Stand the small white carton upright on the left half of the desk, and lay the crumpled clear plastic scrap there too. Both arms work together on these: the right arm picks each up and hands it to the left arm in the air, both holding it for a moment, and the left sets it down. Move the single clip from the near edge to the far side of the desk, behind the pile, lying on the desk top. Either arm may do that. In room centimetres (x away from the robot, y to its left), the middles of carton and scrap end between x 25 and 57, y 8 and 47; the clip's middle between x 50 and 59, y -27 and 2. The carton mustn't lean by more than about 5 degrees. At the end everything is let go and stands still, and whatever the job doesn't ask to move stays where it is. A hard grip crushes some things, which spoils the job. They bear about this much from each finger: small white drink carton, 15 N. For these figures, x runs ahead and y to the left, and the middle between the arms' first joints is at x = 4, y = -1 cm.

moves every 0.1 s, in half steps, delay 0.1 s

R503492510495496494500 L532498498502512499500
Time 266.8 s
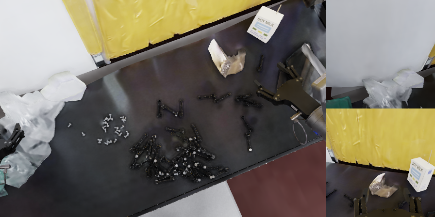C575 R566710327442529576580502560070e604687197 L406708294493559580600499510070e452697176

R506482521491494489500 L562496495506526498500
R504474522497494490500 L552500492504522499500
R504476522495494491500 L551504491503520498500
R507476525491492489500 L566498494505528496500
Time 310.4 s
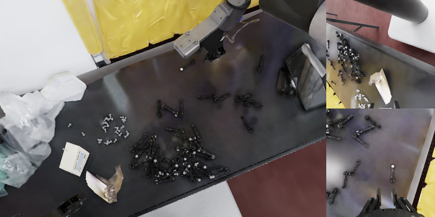C575 R528723344478596484440500580020e594627302 L451725251551574543444567452039e419649149

hold
hold
hold
hold
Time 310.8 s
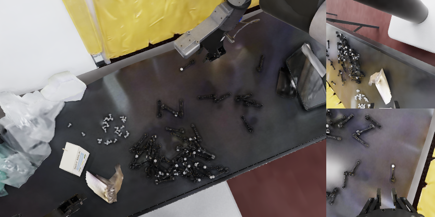C575 R528723344478596484440500580020e594627302 L451725251551574543444567452039e419649149

hold
hold
hold
hold
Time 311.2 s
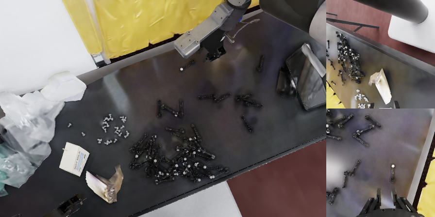C575 R528723344478596484440500580020e594627302 L451725251551574543444567452039e419649149

done
